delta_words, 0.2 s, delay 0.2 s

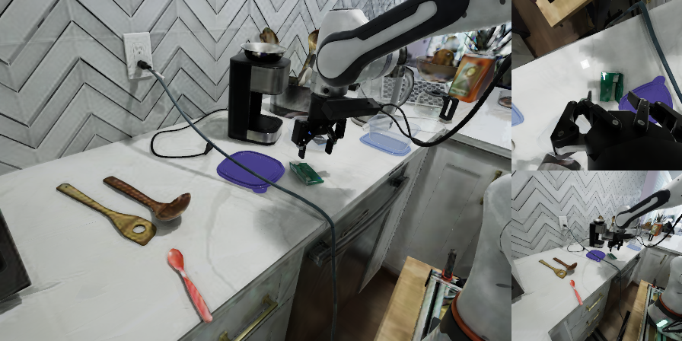R 187 404 747, 0 100 -1, -91 -1 -42, 83. Camera 471, 4 53 85, 100 -7 0

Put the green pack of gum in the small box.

R left 1 down 3 away 1 tipaway 0 close 1
